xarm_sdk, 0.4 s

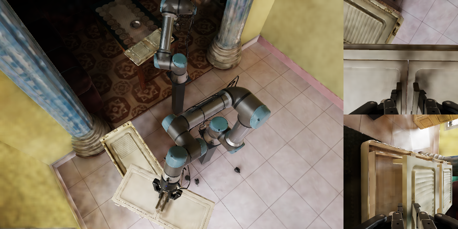R -100 -882 550, 73 26 -63, 60 21 78, 20. L 518 599 1076, 32 28 -91, -66 75 0, 37. Camera 540 727 2162, -19 -41 -89, -91 42 0
right.set_servo_cartesian([-100.4, -881.7, 549.8, 129.2, -0.2, 109.7])
right.set_gripper_position(197)
left.set_servo_cartesian([517.6, 598.8, 1075.6, 179.8, 25.0, -139.1])
left.set_gripper_position(360)

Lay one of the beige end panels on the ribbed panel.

right.set_servo_cartesian([-83.4, -876.4, 596.6, 122.4, 0.1, 109.8])
right.set_gripper_position(0)
left.set_servo_cartesian([517.5, 598.7, 1075.6, 179.8, 25.0, -139.1])
left.set_gripper_position(0)
